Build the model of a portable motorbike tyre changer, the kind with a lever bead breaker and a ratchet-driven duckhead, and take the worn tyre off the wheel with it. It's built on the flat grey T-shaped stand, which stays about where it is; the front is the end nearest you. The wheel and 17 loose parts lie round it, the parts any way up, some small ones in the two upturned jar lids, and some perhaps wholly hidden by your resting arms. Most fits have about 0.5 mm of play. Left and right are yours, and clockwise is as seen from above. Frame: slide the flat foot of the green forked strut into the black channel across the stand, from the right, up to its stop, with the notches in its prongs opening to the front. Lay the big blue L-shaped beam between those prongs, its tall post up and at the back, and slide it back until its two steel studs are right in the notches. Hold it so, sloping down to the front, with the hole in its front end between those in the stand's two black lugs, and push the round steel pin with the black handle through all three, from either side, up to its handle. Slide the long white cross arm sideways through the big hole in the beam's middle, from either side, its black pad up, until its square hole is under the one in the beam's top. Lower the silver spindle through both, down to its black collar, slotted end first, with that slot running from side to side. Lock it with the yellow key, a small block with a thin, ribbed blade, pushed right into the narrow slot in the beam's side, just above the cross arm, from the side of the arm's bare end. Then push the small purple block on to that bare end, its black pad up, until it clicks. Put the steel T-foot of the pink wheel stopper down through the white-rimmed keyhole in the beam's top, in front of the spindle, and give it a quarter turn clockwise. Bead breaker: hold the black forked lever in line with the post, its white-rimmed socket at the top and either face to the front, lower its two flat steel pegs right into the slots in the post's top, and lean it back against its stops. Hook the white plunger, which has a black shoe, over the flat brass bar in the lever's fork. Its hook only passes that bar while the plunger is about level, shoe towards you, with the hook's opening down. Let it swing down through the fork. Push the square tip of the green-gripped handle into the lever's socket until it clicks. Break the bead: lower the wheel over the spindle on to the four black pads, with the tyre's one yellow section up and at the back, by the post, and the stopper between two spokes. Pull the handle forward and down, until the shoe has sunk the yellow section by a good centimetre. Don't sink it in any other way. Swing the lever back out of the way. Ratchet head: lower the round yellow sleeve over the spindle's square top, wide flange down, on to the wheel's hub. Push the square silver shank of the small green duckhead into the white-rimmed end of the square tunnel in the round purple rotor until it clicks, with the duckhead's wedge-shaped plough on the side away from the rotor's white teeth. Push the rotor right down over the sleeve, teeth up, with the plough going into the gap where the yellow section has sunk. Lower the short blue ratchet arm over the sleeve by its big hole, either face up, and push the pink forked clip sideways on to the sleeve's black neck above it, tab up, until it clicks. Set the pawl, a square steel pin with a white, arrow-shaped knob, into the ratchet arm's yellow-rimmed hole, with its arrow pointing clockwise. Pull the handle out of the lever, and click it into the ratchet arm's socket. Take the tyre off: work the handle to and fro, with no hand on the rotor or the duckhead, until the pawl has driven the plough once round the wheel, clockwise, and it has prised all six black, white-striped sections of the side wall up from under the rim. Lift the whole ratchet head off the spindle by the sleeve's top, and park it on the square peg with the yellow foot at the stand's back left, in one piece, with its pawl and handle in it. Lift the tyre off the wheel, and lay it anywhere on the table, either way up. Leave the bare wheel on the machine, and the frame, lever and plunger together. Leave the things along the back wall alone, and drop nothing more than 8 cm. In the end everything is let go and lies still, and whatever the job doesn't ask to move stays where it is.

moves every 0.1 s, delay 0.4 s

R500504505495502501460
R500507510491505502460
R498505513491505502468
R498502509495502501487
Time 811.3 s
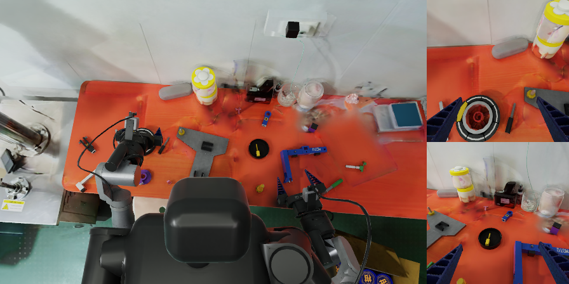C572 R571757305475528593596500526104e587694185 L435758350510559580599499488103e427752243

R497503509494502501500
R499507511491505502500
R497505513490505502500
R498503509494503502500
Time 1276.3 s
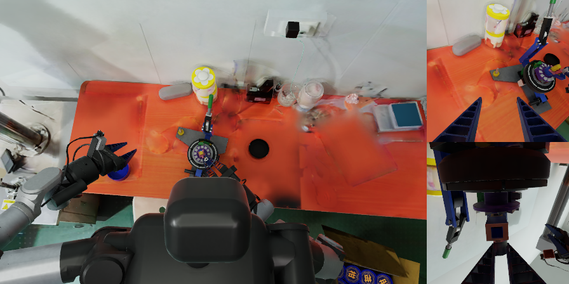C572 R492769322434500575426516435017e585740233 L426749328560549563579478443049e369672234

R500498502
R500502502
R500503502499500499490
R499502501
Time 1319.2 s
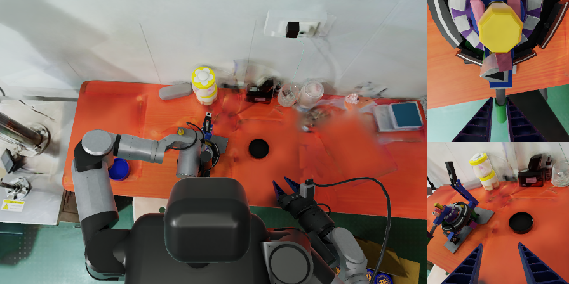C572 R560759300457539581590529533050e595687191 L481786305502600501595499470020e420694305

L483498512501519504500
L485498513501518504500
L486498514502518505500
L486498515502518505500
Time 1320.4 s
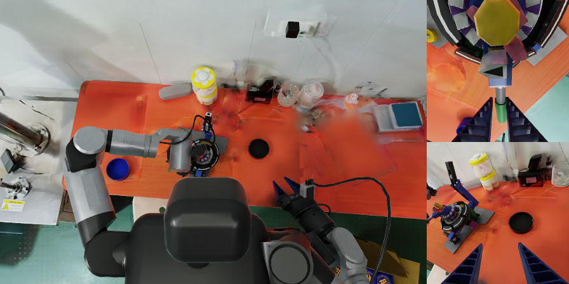C572 R560759300457539581590529533050e595687191 L464784319489599511538514409020e417686305

L506503482498482496500
L506503482498481497500
L508503483499481497500
L510503482498482496500
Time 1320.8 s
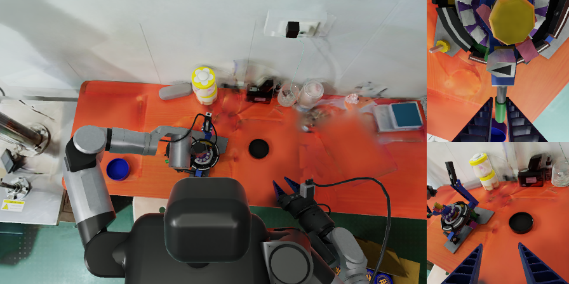C572 R560759300457539581590529533050e595687191 L463783323488598514528517405020e417684305

L511503483498482496500
L512503484498482496500
L513502484498482496500
L514502485499482496500
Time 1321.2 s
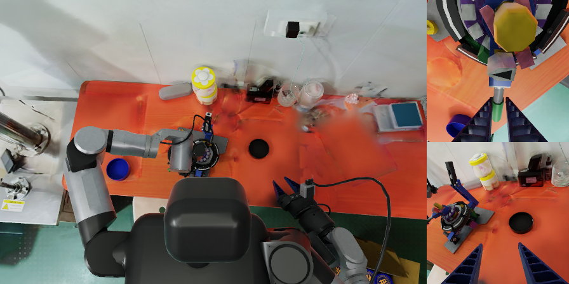C572 R560759300457539581590529533050e595687191 L466784317490599509555513417020e417687305

L516502486499482496500
L516502488498482496500
L517501489498482496500
L517501490499481496500
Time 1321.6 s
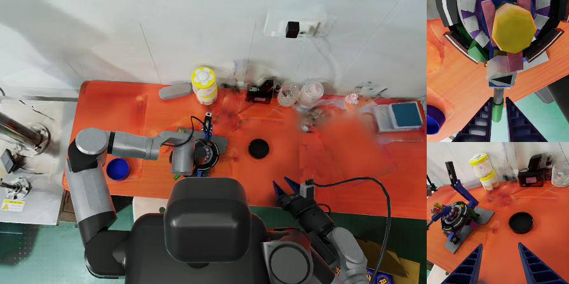C572 R560759300457539581590529533050e595687191 L471785311494600505576508436020e418689305

L518501492499481496500
L518500493498482496500
L519500495498482495500
L519500496499482496500
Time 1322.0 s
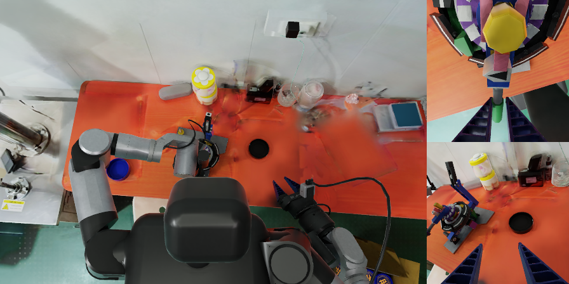C572 R560759300457539581590529533050e595687191 L477785306499600503592502460020e419692305

L519500498499482496500
L519499499499482496500
L518499501499481496500
L519499501499481496500
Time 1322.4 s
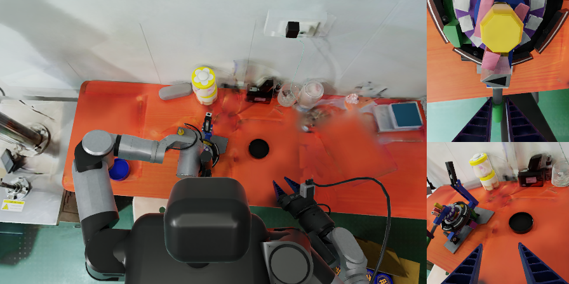C572 R560759300457539581590529533050e595687191 L485785304504600501599496487020e420695305

L519498503499481496500
L519498504499482496500
L518498505499482496500
L517498506499481496500
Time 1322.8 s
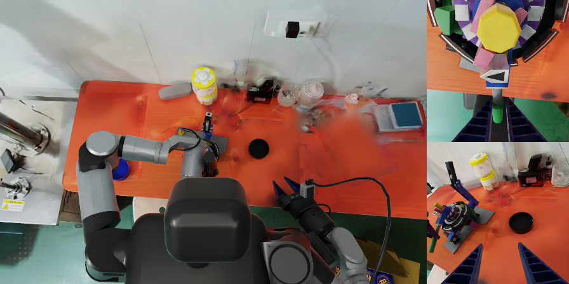C572 R560759300457539581590529533050e595687191 L492785304510600502598490516020e423697305

L515498507499483496500
L513498507499486497500
L510498506499489497500
L506499503499494498500
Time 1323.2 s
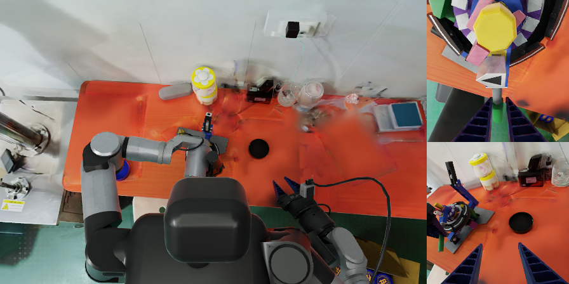C572 R560759300457539581590529533050e595687191 L500784306514599504589485543020e425700305

L504500502499495499500
L505499503500494499500
L505499503500494499500
L505499503499494499500
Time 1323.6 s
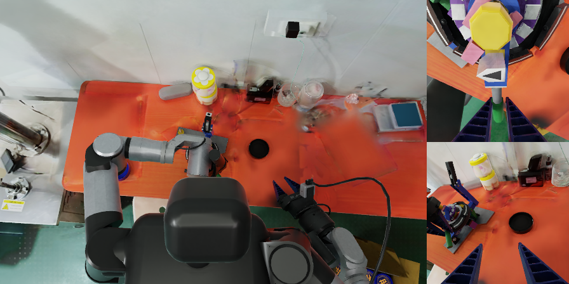C572 R560759300457539581590529533050e595687191 L504783309518598506579482559020e426701305

L505499504499494499500
L505499504500494499500
L503500502500497499500
hold
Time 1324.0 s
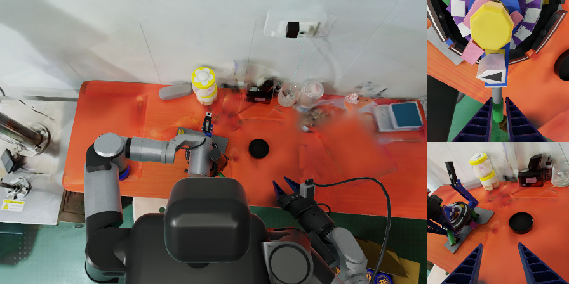C572 R560759300457539581590529533050e595687191 L506783311519598507573481566020e427702305

hold
hold
hold
L494501494501508502500
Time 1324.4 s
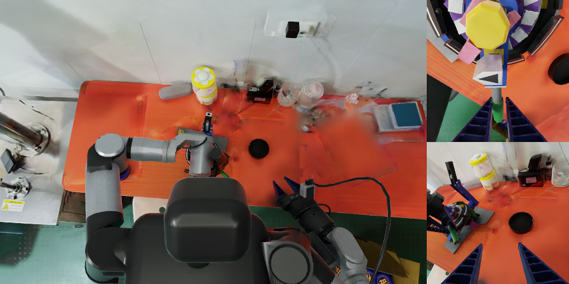C572 R560759300457539581590529533050e595687191 L507783312520598508568480570020e427702305

L488503489501516504500
L484503488501519504500
L484502490501519504500
L484502491501519504500
L483502492501519504500
L481502494501519505500
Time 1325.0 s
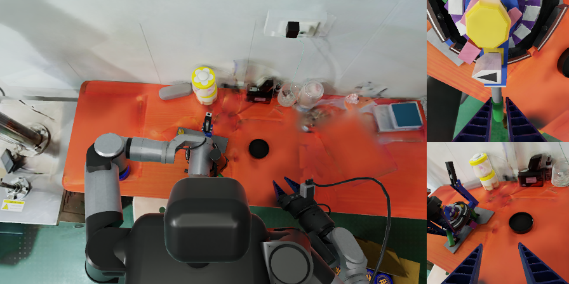C572 R560759300457539581590529533050e595687191 L505784309518598506579482559020e426702305

L481502495502519505500
L481502496502519504500
L481502497501519504500
L481501498501519504500
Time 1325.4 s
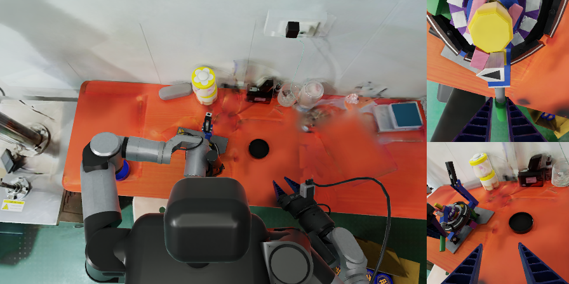C572 R560759300457539581590529533050e595687191 L498785305514599503593486534020e424699305

L480501500501519505500
L480500501501519505500
L480500503502519504500
L480500504502519504500
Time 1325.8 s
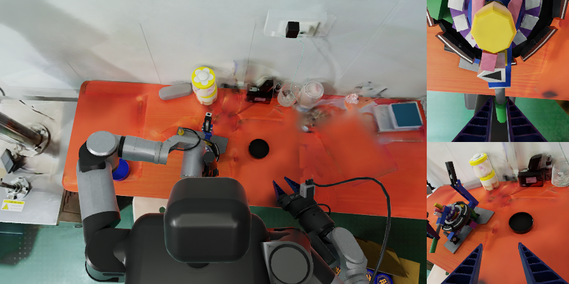C572 R560759300457539581590529533050e595687191 L491785304509600501599491506020e422697305

L481500505501519505500
L482499507501519505500
L482499509502519504500
L482499510502518504500
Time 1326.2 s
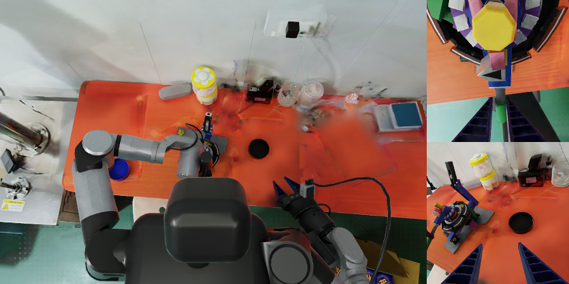C572 R560759300457539581590529533050e595687191 L483786304503600501597497477020e420694305

L483499510501519504500
L484498511501519505500
L484498513502518505500
L486497514502519504500
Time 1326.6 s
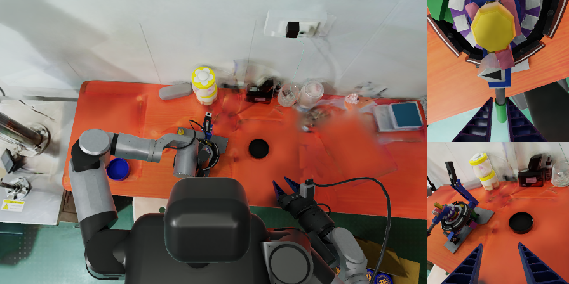C572 R560759300457539581590529533050e595687191 L476785307498600503587503451020e419691305

L486497515502519504500
L488497516502518504500
L489497517501518504500
L491497517501517504500
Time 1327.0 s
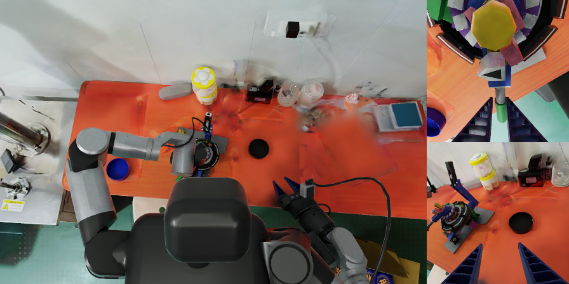C572 R560759300457539581590529533050e595687191 L470785311493600506569509428020e418689305

L493497515502514504500
L494498512502511503500
L497499507501506501500
L498499506501505501500
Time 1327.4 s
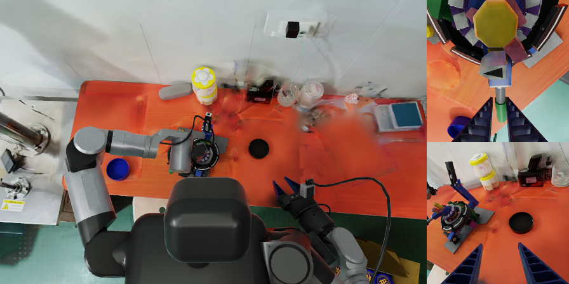C572 R560759300457539581590529533050e595687191 L465784317490599509545513412020e417686305

L498498507501506502500
L498498507501506502500
L498498507500506501500
L498498507500507501500
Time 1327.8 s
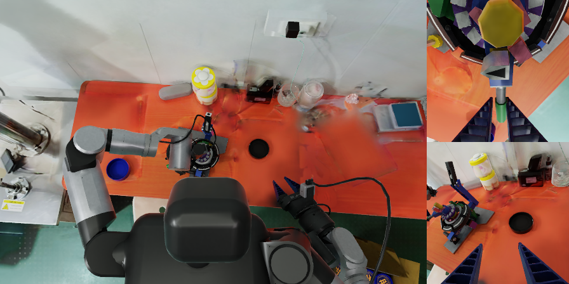C572 R560759300457539581590529533050e595687191 L464783321489599512532515407020e417685305

L497498507501506502500
L498499504501503501500
L499499502
hold
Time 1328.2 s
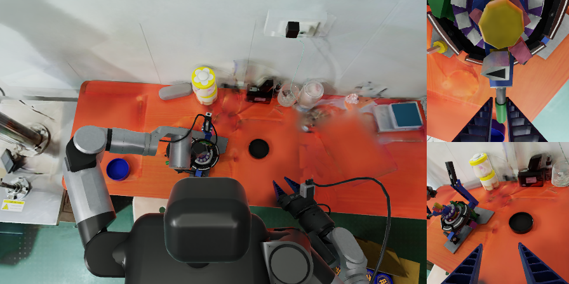C572 R560759300457539581590529533050e595687191 L463783323488598513523516404020e417684305

hold
hold
L500500501500501500509
L500500501500501500509
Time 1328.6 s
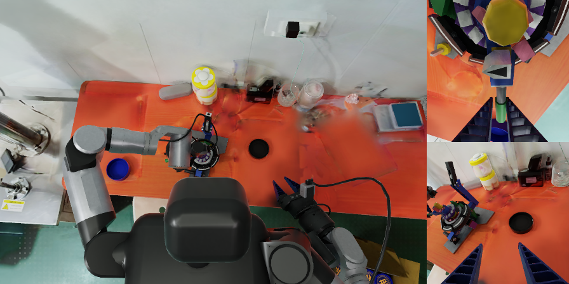C572 R560759300457539581590529533050e595687191 L462783325488598514519517403020e417684305

L499500501500500500506
hold
hold
hold
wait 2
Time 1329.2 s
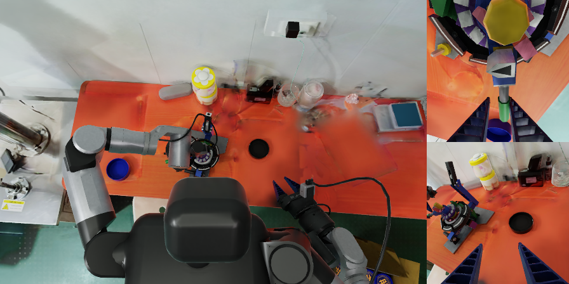C572 R560759300457539581590529533050e595687191 L462783325488598515519517403028e417683305

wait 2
L502488498500500500508
L503477496500499500508
L506478497501494497505
L506486497500488493500
L505493497499485491500
L505496498499484491500
L505498497499484491500
L505498498499484491500
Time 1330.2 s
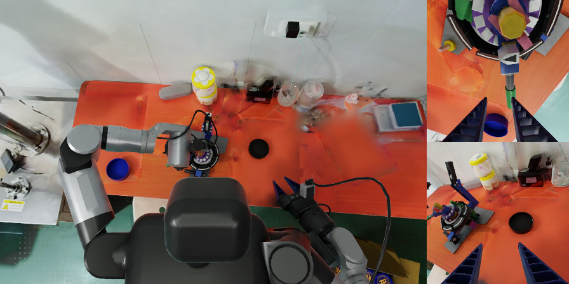C572 R560759300457539581590529533050e595687191 L464776324490598514526516405035e415680305

L504498497498484491500
L504498497498483491500
L504498498498483491500
L505498497497484491500
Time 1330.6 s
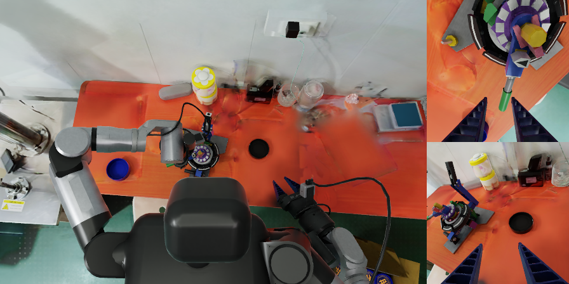C572 R560759300457539581590529533050e595687191 L466774324500599512549511414035e410679303

L505497497497483492500
L505497498497483492500
L504498498497484492500
L503498497497483492500
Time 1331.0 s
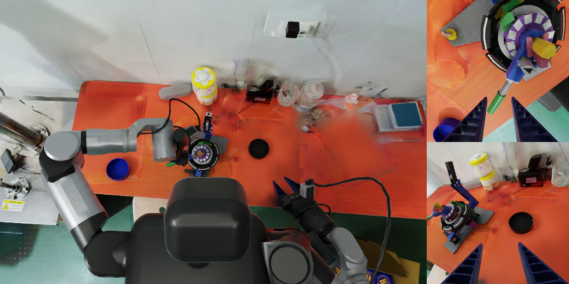C572 R560759300457539581590529533050e595687191 L467772324510599511570501429035e404680300

L504498497496483492500
L505498497496484493500
L504498498496483493500
L504498498496484493500
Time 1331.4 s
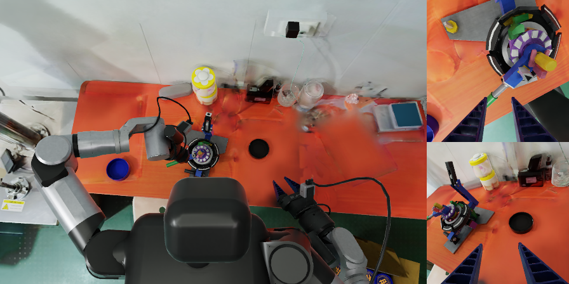C572 R560759300457539581590529533050e595687191 L469771324518598511585490449035e399681297

L504498498495484493500
L505498497495483493500
L504498498496483493500
L504498498496484493500
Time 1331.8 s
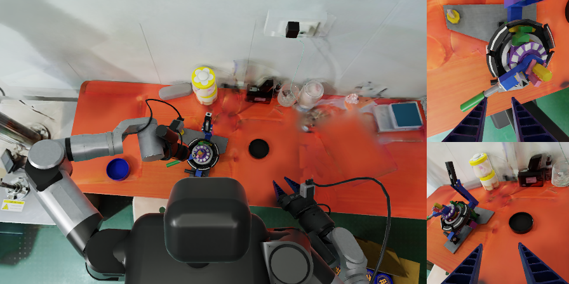C572 R560759300457539581590529533050e595687191 L470770323526596512594478473035e395682294

L503498498495484493500
L503498498495484493500
L504498497494483493500
L504498497494484493500
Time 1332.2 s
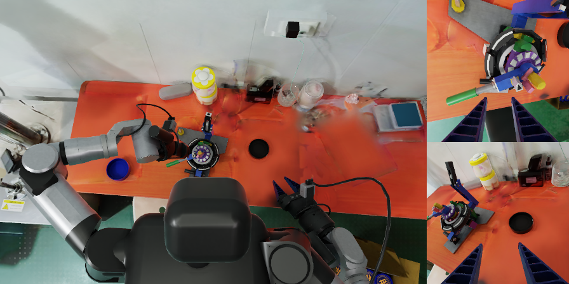C572 R560759300457539581590529533050e595687191 L472769323533594514594467498035e392682292

L504498498495484493500
L503498498495483494500
L504498497494484494500
L504497498494484493500
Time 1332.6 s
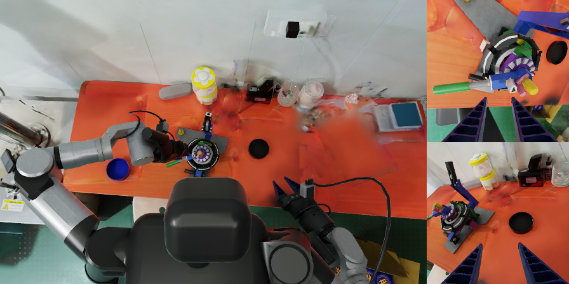C572 R560759300457539581590529533050e595687191 L474768323539591515588459525035e389683289

L504498498494484493500
L504498498494484493500
L504498498494484493500
L503498498494484493500
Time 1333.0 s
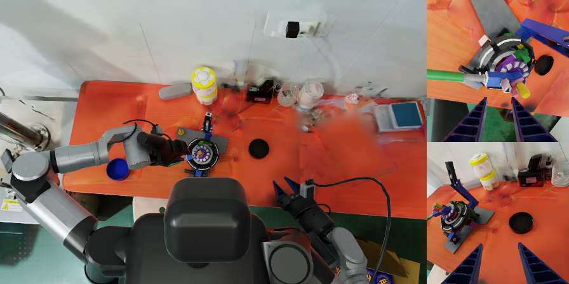C572 R560759300457539581590529533050e595687191 L475767323543588519574454549035e386684286

L504498497494484493500
L504498497494484494500
L504497497494485493500
L504497497494485493500
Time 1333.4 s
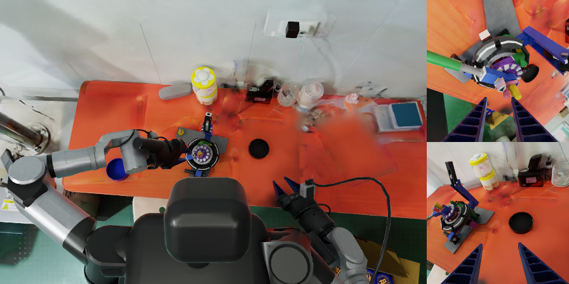C572 R560759300457539581590529533050e595687191 L476766323547585522554452569035e384685284

L504498497494484493500
L504498497494484493500
L504498497493484493500
L504498497493485493500
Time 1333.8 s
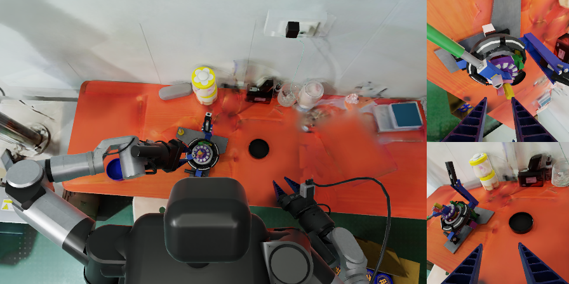C572 R560759300457539581590529533050e595687191 L478765323549583527531454583035e382687281

L504498497494485493500
L504498497494484493500
L505498497494484492500
L506498497494485492500
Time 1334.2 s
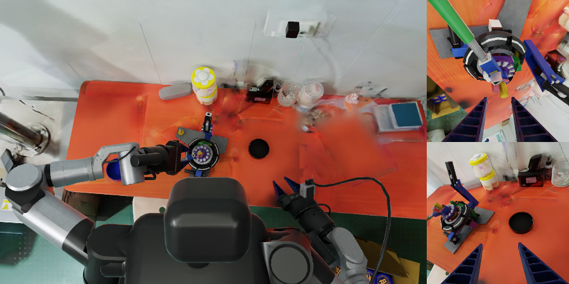C572 R560759300457539581590529533050e595687191 L479764323551580532504460592035e381690279

L505498496493485492500
L505497497493485492500
L505497497494484493500
L505497497494484493500
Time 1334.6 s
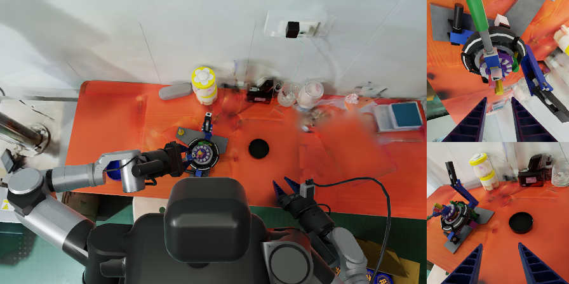C572 R560759300457539581590529533050e595687191 L480763323551578538478469593035e380695277

L504498497496492495500
L502500498
hold
hold
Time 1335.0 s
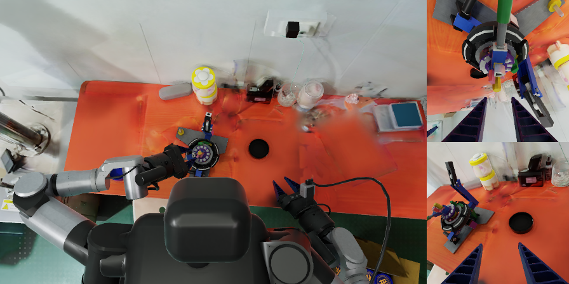C572 R560759300457539581590529533050e595687191 L481762323549576543453481586035e381701276

hold
hold
L505507504
L509513507500499499500
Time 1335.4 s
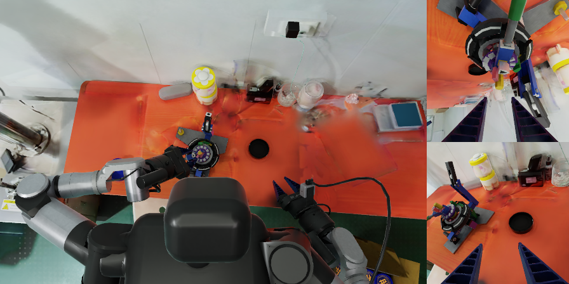C572 R560759300457539581590529533050e595687191 L482762322550575543450485585035e381703275

L509515507
L504510503
L504507503
L505507503
L505507503
L503504502
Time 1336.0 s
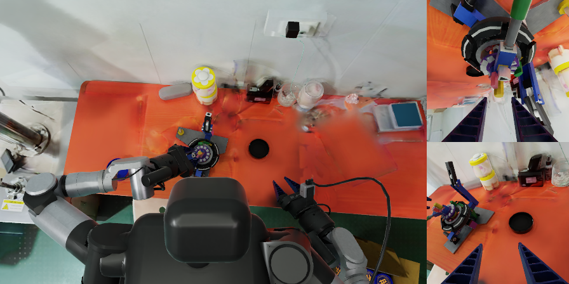C572 R560759300457539581590529533050e595687191 L485766325550575544449485584035e384708276

L503503501
L504504502
L504505502
L503504502
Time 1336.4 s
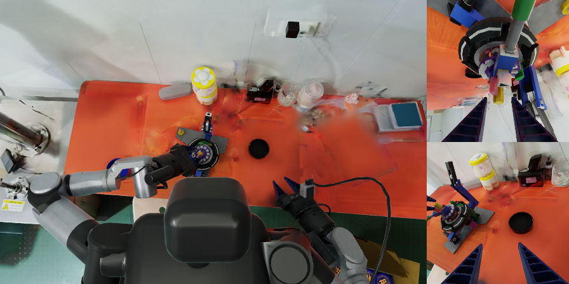C572 R560759300457539581590529533050e595687191 L486768326550575544448485584035e385710277

L503504502
L503503501
L502501500
hold
